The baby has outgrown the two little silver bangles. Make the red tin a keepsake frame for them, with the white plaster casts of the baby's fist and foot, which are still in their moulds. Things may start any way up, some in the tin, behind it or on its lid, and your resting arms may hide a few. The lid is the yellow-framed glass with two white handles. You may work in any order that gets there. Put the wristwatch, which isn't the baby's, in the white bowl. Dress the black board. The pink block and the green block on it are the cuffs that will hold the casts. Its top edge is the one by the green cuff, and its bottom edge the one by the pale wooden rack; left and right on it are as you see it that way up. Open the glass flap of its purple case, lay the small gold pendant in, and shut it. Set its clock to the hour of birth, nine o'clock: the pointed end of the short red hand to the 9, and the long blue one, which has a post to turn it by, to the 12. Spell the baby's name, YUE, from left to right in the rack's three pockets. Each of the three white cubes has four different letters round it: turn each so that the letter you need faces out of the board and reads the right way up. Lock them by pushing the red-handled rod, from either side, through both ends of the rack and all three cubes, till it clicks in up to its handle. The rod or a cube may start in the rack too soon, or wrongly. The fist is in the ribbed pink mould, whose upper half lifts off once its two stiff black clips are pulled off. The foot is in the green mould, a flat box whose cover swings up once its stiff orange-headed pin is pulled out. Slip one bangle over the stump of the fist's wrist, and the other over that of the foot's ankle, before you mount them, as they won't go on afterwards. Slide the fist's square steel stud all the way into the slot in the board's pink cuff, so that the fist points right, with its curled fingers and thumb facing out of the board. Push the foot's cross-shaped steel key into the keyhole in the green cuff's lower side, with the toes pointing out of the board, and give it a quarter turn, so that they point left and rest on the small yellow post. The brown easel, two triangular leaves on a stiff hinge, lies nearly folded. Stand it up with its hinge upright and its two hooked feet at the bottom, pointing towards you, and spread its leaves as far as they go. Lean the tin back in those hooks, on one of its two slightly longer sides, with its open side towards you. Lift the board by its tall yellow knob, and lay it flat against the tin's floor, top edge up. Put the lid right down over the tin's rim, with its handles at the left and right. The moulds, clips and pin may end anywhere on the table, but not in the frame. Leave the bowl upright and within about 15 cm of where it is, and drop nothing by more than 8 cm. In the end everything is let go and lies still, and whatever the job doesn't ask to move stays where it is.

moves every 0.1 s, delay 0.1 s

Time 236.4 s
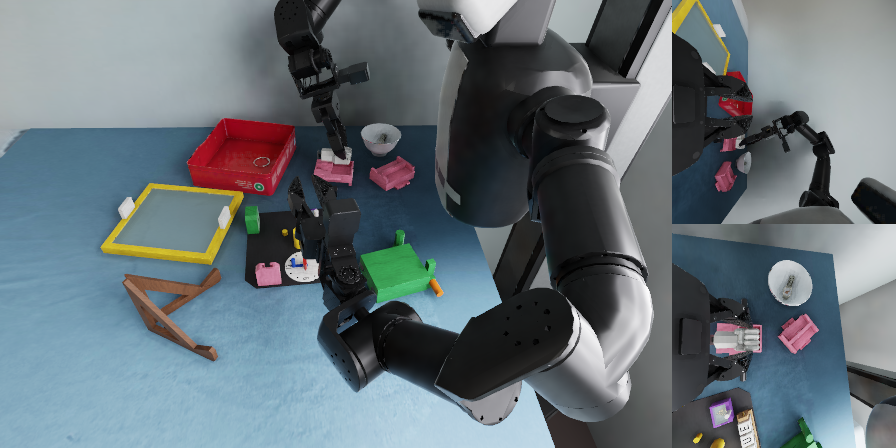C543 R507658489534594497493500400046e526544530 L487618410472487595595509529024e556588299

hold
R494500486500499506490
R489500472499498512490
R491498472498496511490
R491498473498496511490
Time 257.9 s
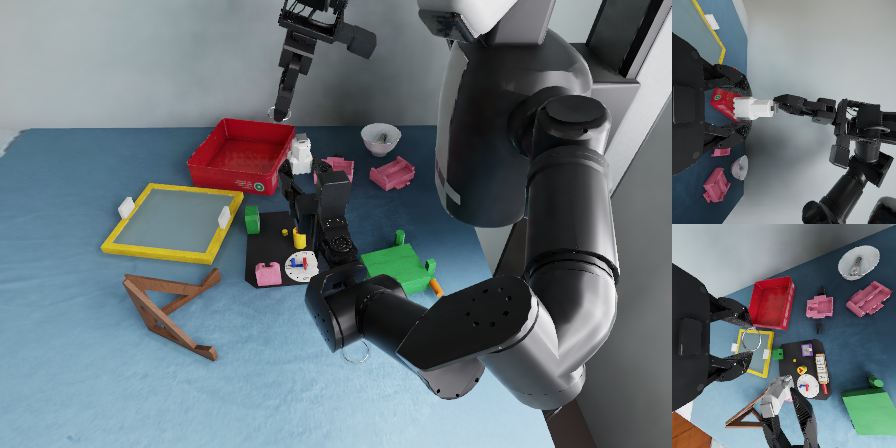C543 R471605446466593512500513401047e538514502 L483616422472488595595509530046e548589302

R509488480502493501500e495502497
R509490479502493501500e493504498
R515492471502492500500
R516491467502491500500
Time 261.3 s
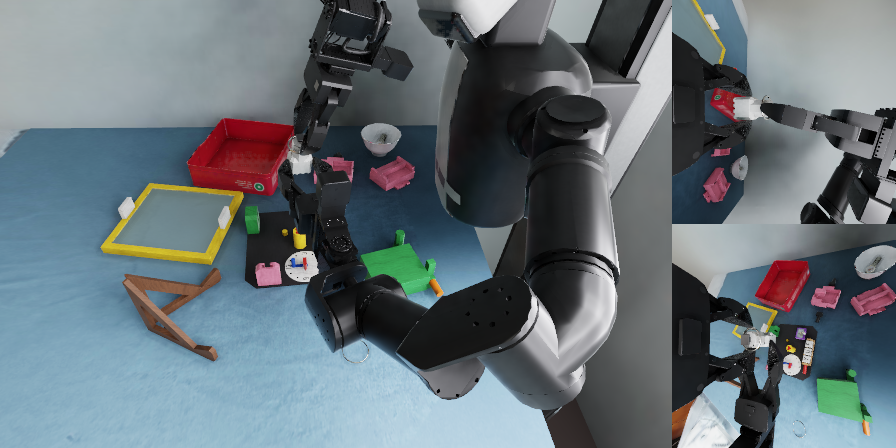C543 R483608421462592511527522406047e524523491 L483616422472488595595509530046e548589302

R500512502
R500507501500499500515
R500503501500500500515
R500501500500500500512
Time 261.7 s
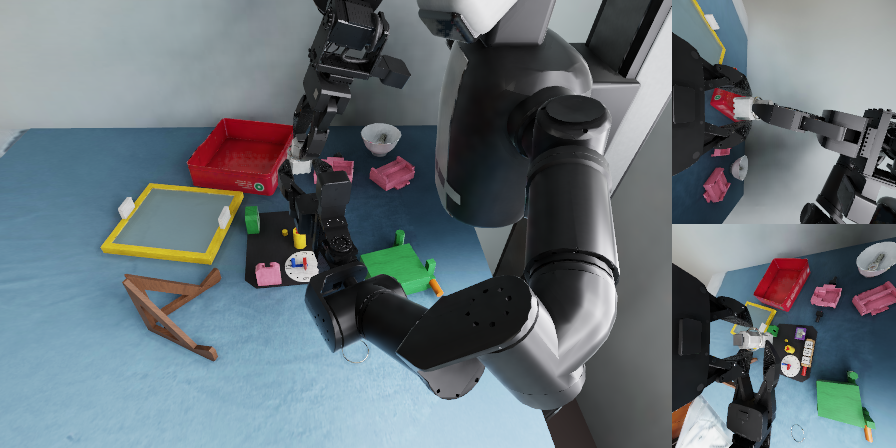C543 R483612421462592511527522406053e521525493 L483616422472488595595509530046e548589302

R500501500500500500505
hold
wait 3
R502487498
R504474495
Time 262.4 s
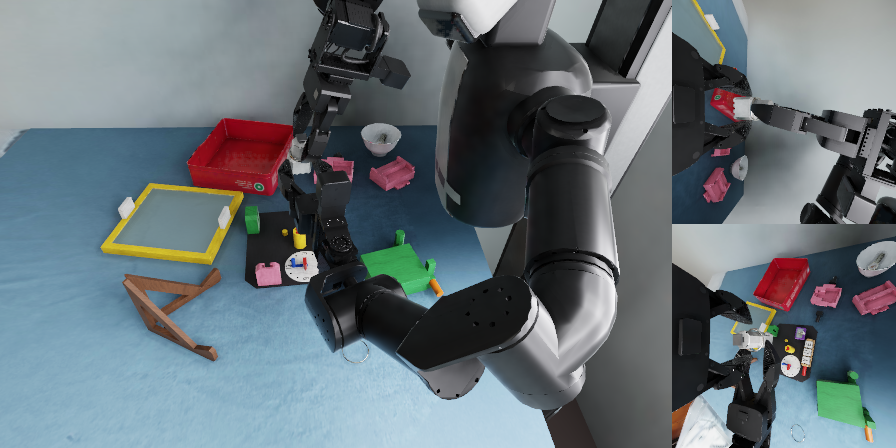C543 R483612421462592511527522406061e521525493 L483616422472488595595509530046e548589302

R504465492
R504465492
R502479495e502498500
R500492498e498502501
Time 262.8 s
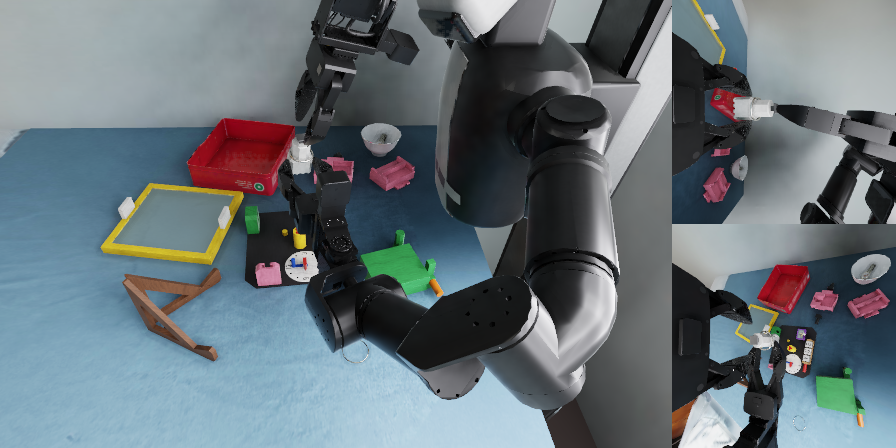C543 R485600419462592511527522406061e524522492 L483616422472488595595509530046e548589302

hold
hold
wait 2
R502499506495501493500
R503498512491501486500
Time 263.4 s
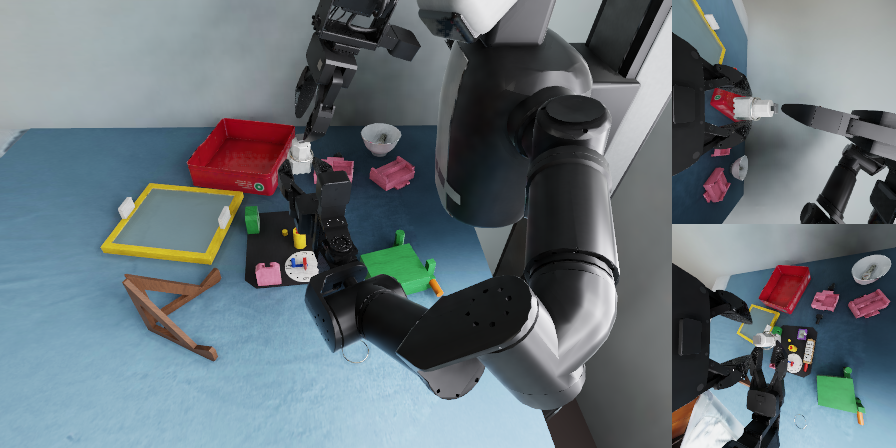C543 R485599419464593510528521406061e523524494 L483616422472488595595509530046e548589302

R501498515489503483500
R502500514489503483500
R501500514489503483500
R501500514489504483500
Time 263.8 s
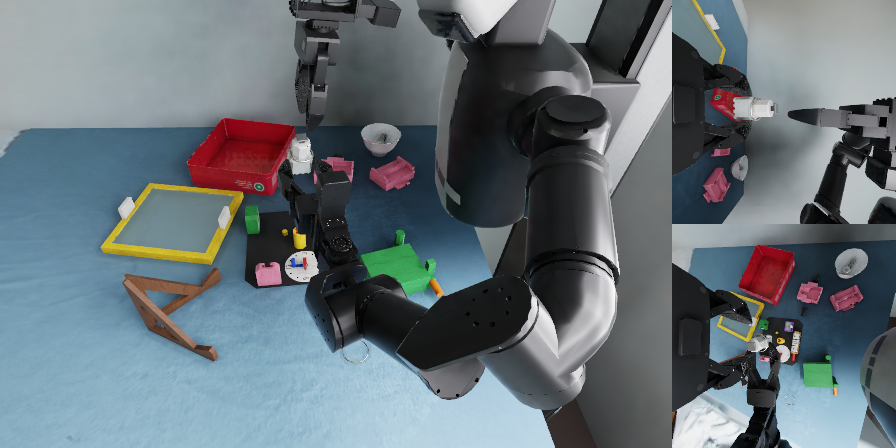C543 R487598425487599497528500404061e520530504 L483616422472488595595509530046e548589302

R501502513489504483500
R501502513490504483500
R500503512490505483500
R500503511490505483500
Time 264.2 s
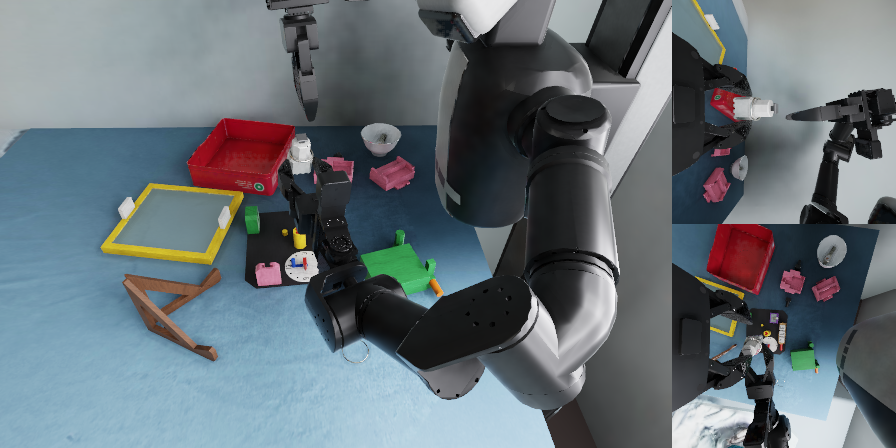C543 R488598430511598482520480404061e517539512 L483616422472488595595509530046e548589302

R500504511491505483500
R499505510491505483500
R499506509490506483500
R499506509490506483500e497516507
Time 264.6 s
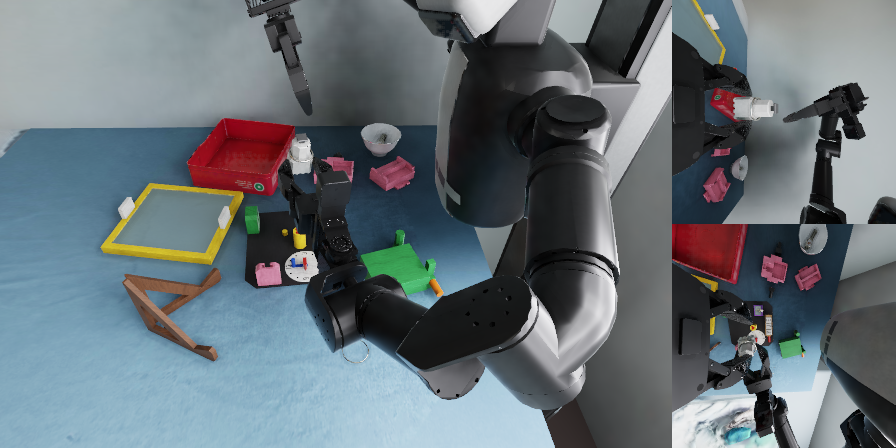C543 R489599434532589467507463407061e515548516 L483616422472488595595509530046e548589302

R499506509491506483500e497515505
R498507508492507483500
R499509507491506483500
R499509507491506483500
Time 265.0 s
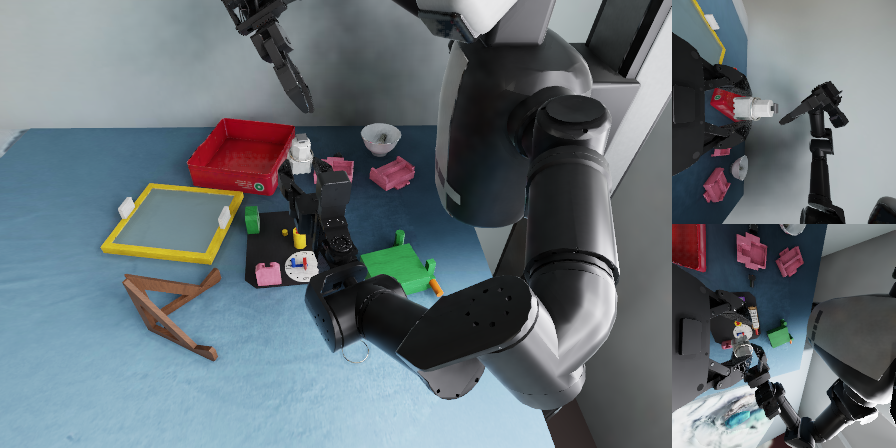C543 R489600437549573453488451413061e513556519 L483616422472488595595509530046e548589302

R498509506491507483500
R498509505491507484500
R498511504492507484500e498520503
R498511503492507483500e498520502
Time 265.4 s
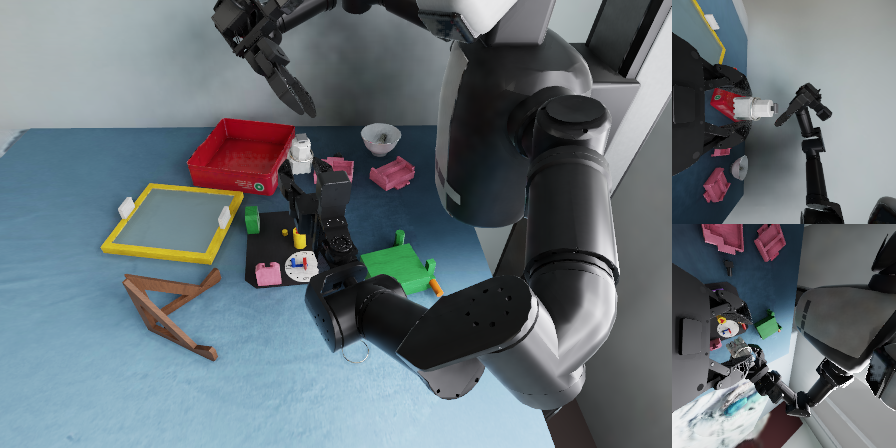C543 R488603438559552439468446422061e512566522 L483616422472488595595509530046e548589302

R497512503492507483500
R497512502492507483500
R496513501492507483500
R496513501492507483500
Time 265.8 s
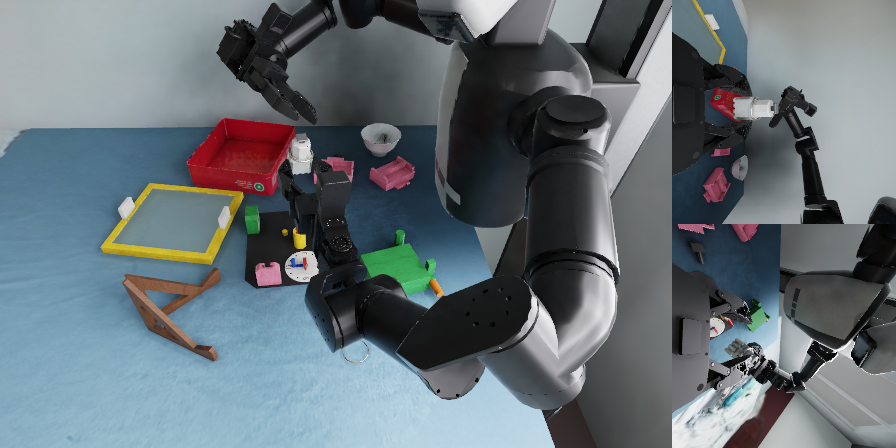C543 R487606439563532429450447432061e512574523 L483616422472488595595509530046e548589302

R496514500492507483500
R496514499492507483500
R495514497493508483500
R494515497493508483500
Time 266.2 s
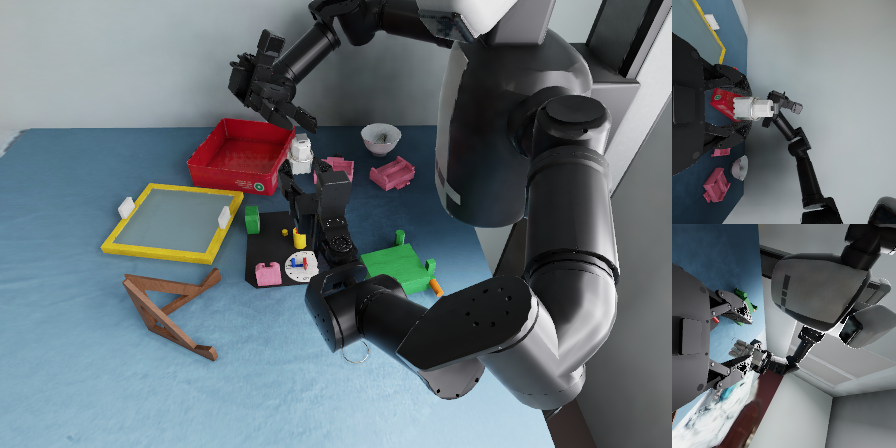C543 R485611438559505420429456445061e513586524 L483616422472488595595509530046e548589302

R494515496493508483500
R494517495494508482500
R494515494494508484500
R496514494495506486500
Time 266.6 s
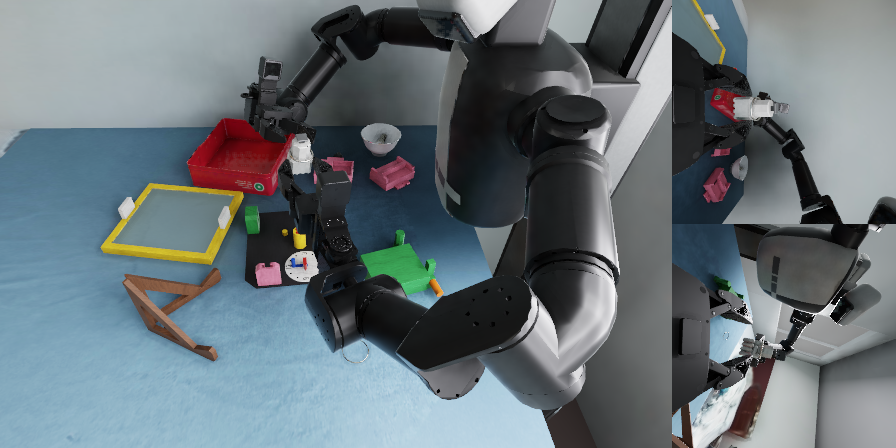C543 R483616437549486414416469456061e515594524 L483616422472488595595509530046e548589302

R497511495496505489500
R496508495497504492500
R497507496498503493500
R497506496499503494500
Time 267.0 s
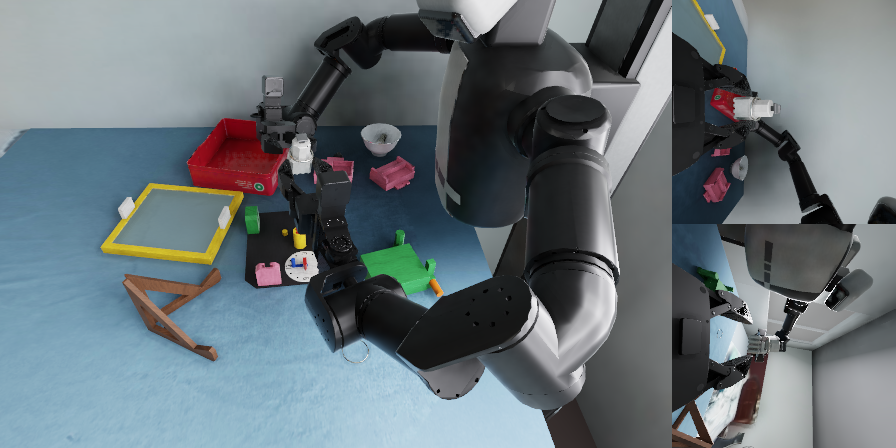C543 R481621435539473412408482465061e517600524 L483616422472488595595509530046e548589302

R497505497499503495500
R497505498498503495500
R498505498498502495500
R498505497499502496500
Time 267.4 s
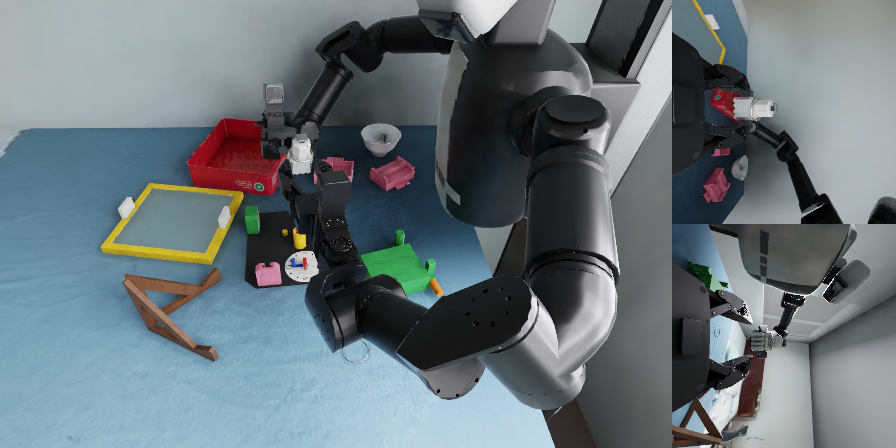C543 R480623434533469411406488469061e518602524 L483616422472488595595509530046e548589302

R498502498
Re503505501
R501501499e503505501
hold
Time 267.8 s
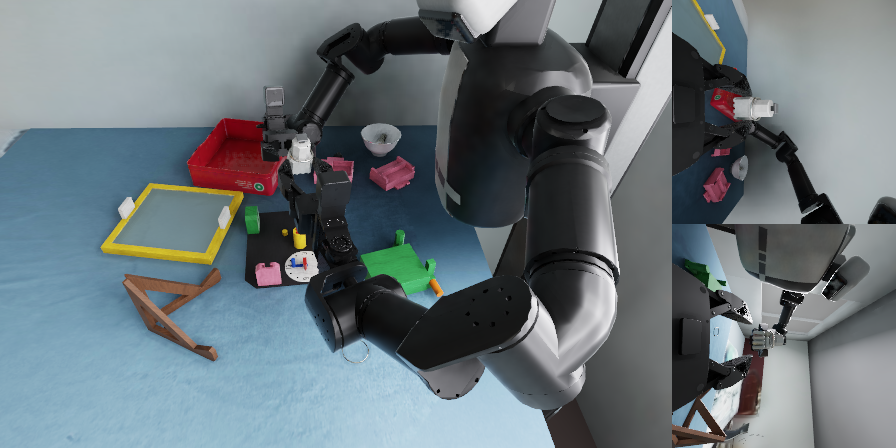C543 R479624434531468411405490470061e519604524 L483616422472488595595509530046e548589302

R501502499
R501502499
R501502499
R501502499
R501502499
R501502500
R501502500
R501502500
R501502500
R504499490
R506496483
R507495482
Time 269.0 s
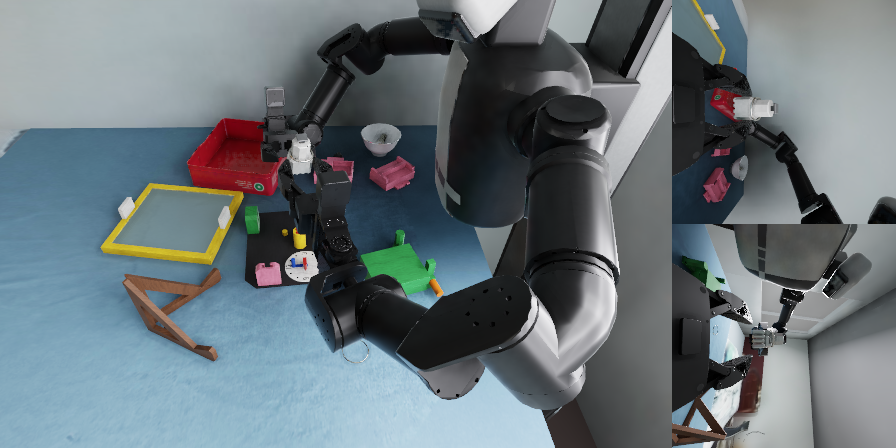C543 R480623431530468410405491471061e519604524 L483616422472488595595509530046e548589302

R504494486
R502493489
R501492491
R500492493
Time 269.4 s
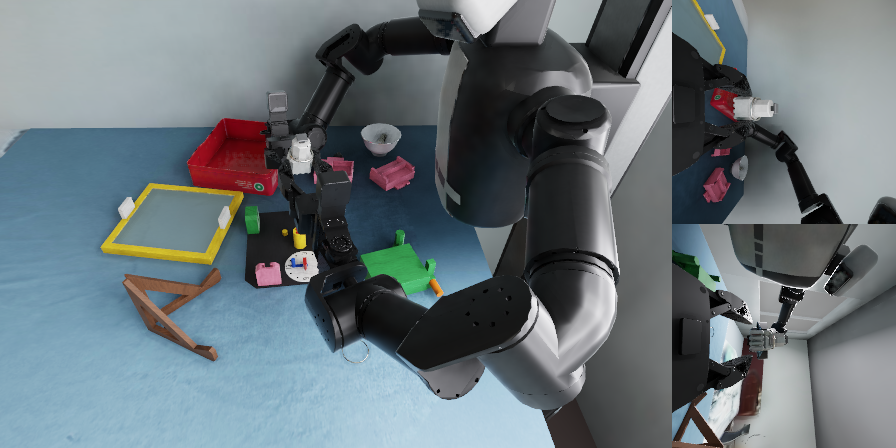C543 R482623426530467411405492471061e518604523 L483616422472488595595509530046e548589302

R500493495
R500494495
R500494495
R499494497
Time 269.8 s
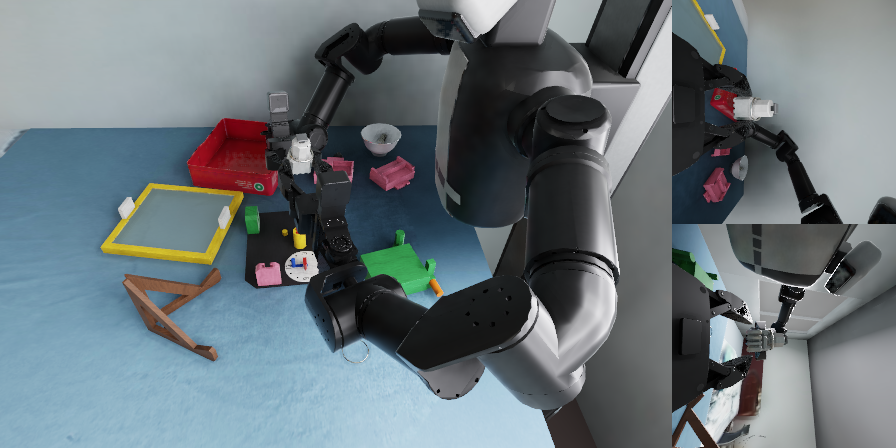C543 R483622423530467411405492471061e517603522 L483616422472488595595509530046e548589302

R498494498
R498494497
R499494498500500501460
R498495500500500501460
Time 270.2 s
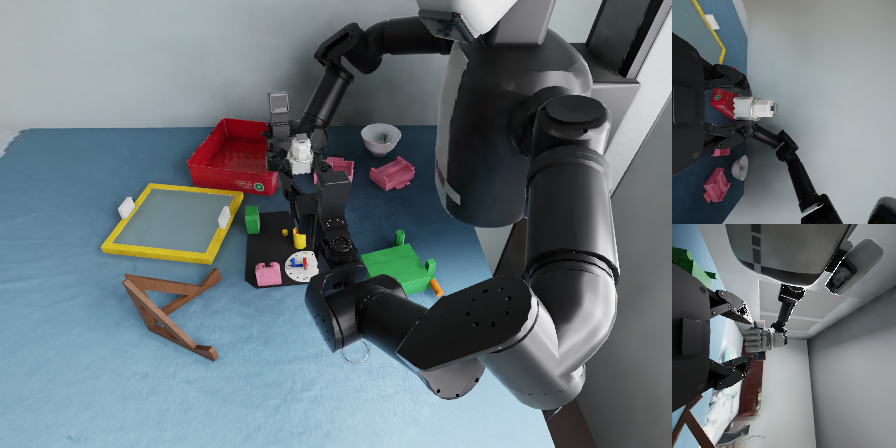C543 R483621422530467411405492471061e517603522 L483616422472488595595509530046e548589302

R497496501500500502460
R499496500500500502460
R499496500500500502460
R499496501500500502460
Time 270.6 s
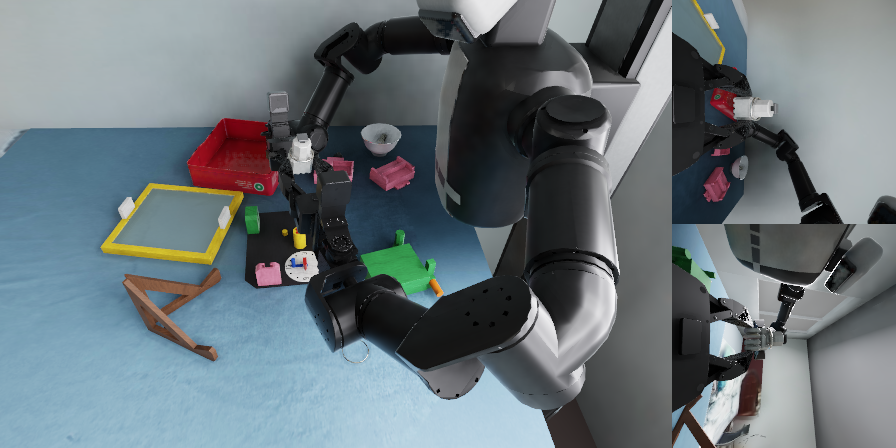C543 R483621422530467411405493471046e517603522 L484616423472488595595509529046e548589302

R499496501
R499496500
R499496500
R499496501
R499496501
R499496500
R499496500
R499496501
R499496501
R499496500
R499496500
R499496501
R499496501
R499496500 L500500500500500500515
R499496500 L500500500500500500515
R499496501 L500500500500500500513
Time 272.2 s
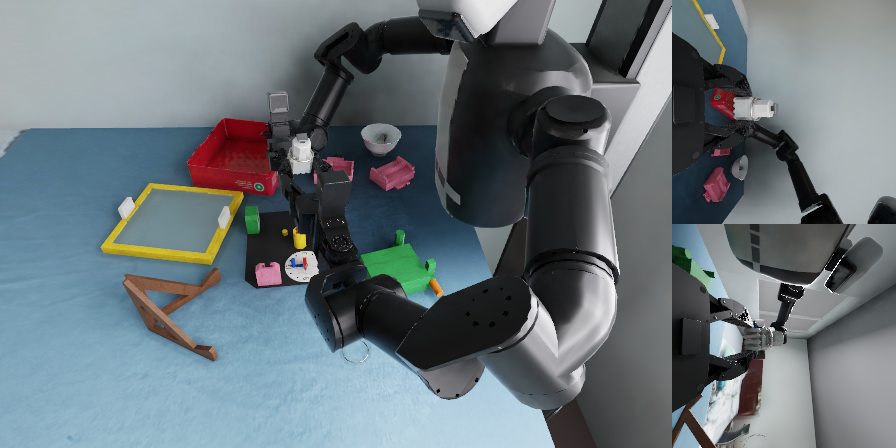C543 R483621422530467410405493471046e517603522 L483616422471488595595509530050e548589302

R499496501 L503500501500501500506
R498496501 L503500501
R498495501 L502500500
R498495501 L502500501
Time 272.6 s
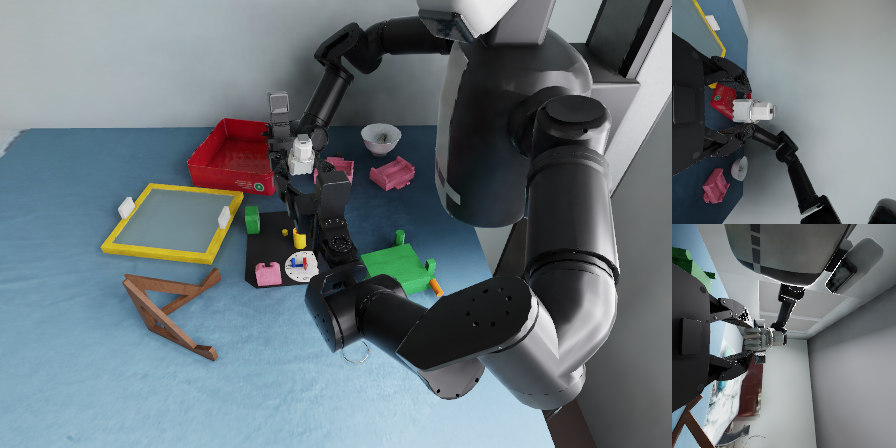C543 R484621422530467411405493470046e517603522 L483616422471488595595508530059e548589302

R497495501 L502500501
R497495501 L503501497
R497495501 L504501493
R497495501 L504502491
